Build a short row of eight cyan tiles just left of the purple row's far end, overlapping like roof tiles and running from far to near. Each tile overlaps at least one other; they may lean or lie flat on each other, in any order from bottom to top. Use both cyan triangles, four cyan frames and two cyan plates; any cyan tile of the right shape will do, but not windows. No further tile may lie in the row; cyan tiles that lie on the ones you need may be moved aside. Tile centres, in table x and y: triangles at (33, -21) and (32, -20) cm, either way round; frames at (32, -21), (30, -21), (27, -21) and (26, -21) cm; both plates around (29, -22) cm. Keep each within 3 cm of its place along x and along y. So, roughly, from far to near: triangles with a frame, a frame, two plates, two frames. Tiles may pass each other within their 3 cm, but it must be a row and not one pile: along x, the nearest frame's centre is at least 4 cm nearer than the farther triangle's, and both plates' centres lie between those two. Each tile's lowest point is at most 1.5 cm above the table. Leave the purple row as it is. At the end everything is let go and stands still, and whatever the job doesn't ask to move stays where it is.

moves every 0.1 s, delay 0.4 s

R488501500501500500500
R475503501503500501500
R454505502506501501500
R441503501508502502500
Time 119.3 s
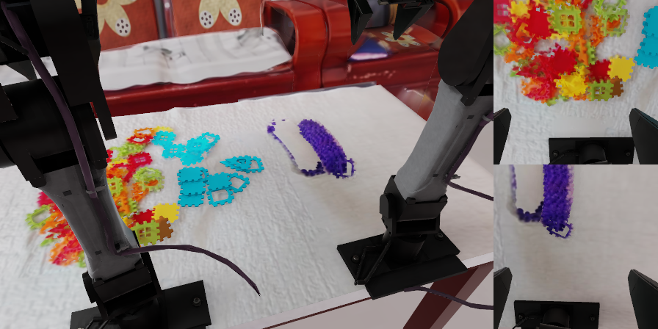C541 R560559410486588546596500528087 L429560372488589544596499527087

R433502499509505502500
R432502500510507503500
R431504503510509502500
R431508506509510502500
R430510509508510501500
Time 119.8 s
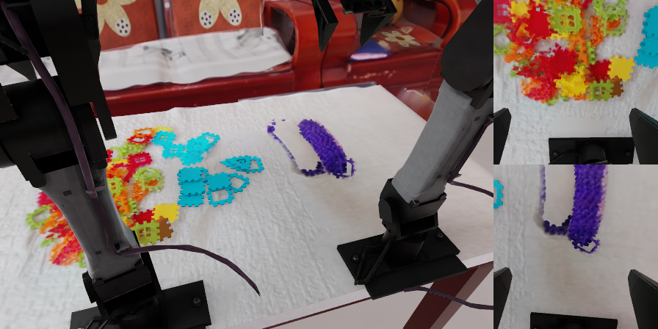C541 R542562411481586547594501535087 L429560372488589544596499527087

R429507510509510502500
R430499511511509503500
R431495512512508505500
R444492512512507505500
R456492511510507504500
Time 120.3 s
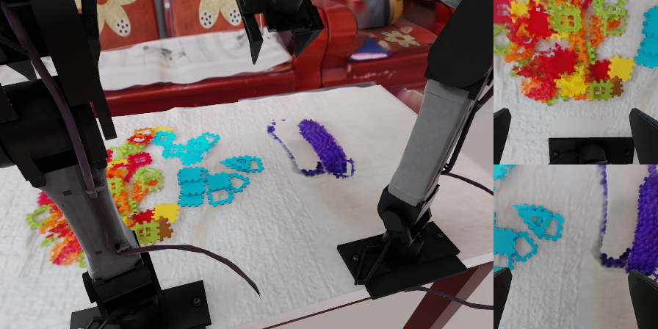C541 R510568409480582554594500535087 L429560372488589544596499527087

R476489509508506504500
R489488507507505503500
R496488506506504502500
R496488506505502502500
R496489505505501502500
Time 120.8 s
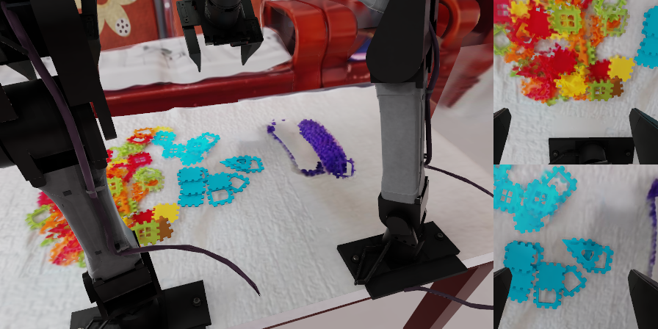C541 R487571410481578560595499532087 L429560372488589544596499527087

R496491504504501502500
R497492503503501501500
R497494502
R498497502
hold
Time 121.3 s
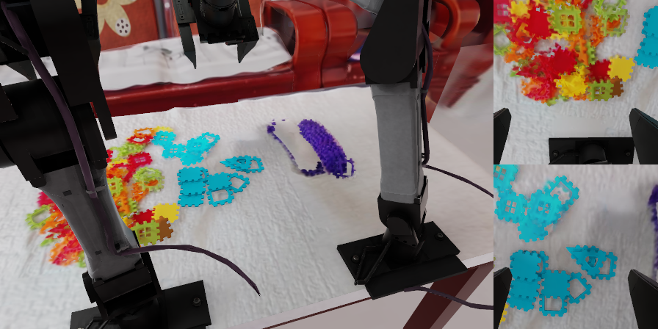C541 R485570412482575563596499528087 L429560372488589544596499527087

hold
hold
hold
hold
hold
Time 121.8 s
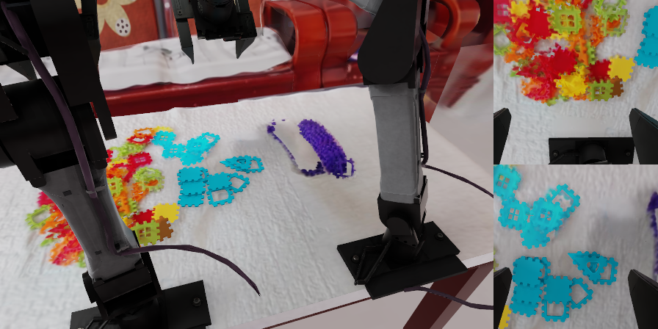C541 R484568412482573566596499528087 L429560372488589544596499527087

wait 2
R503510498498497497480
R505519496497493494480
R509536494493486487489
R514545490490480482500
R516547489488474481500
R517548489487470481500
R517548489485467481500
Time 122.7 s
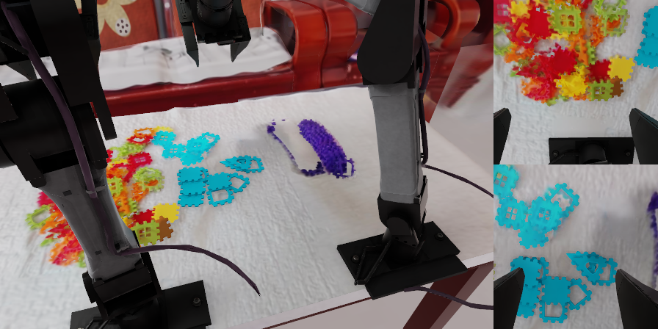C541 R483570413482574565596498528068 L429560372488589544596499527087

R515546489484465482500
R513547489483464483500
R513552489482463484500
R513555488480463485500
R513553488479463487500
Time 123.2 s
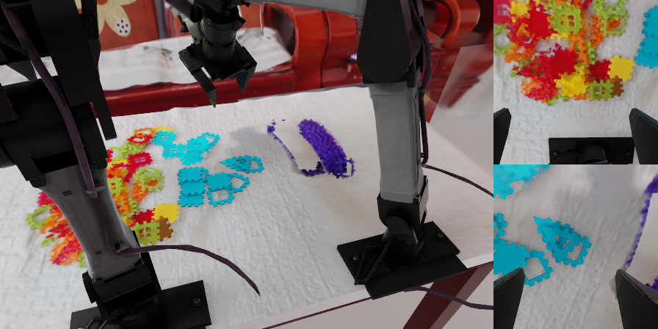C541 R489590409487587547579480558068 L429560372488589544596499527087

R512551488479464490500
R513551487478465492500
R510546488482472495500
R507541489485479498500
R504527491490487501500
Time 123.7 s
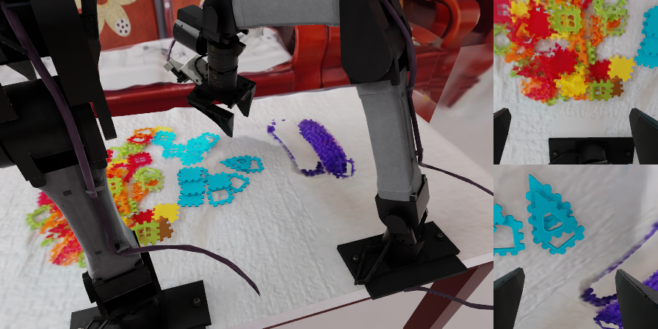C541 R494607407492597524544482588068 L429560372488589544596499527087

R504516492493492501500
R504510494494496501500
R504508494495497501500
R504508494495498501500
R504508494495498501500
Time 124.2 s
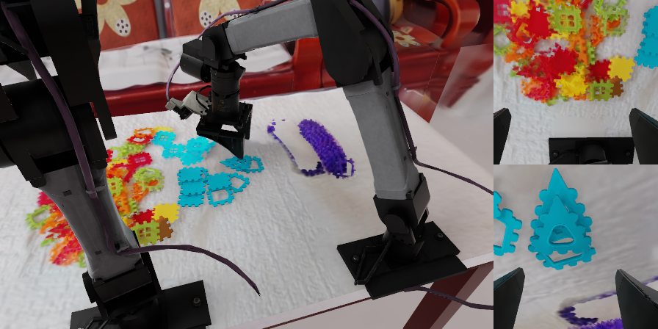C541 R496621405495600507519494598068 L429560372488589544596499527087

R503506495496499501500
R502503497
R500502498
R500500499
hold
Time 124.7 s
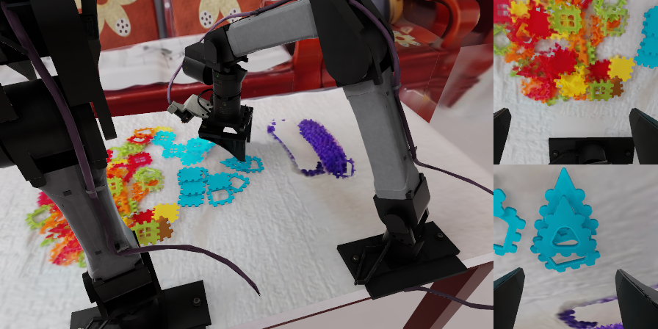C541 R497622404495600504516497599068 L429560372488589544596499527087

hold
hold
R500498501500505500511
R500498501500510500511
R499497502499521500507
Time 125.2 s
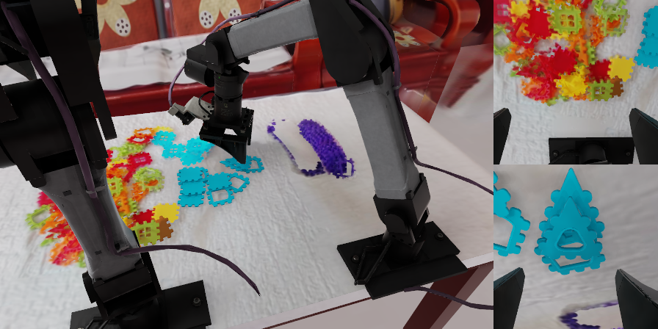C541 R497623403494600501515500599068 L429560372488589544596499527087

R498496503499529500500
R496494504498537501500
R494494504498541501500
R494493504498543501500
R493493503498544501500
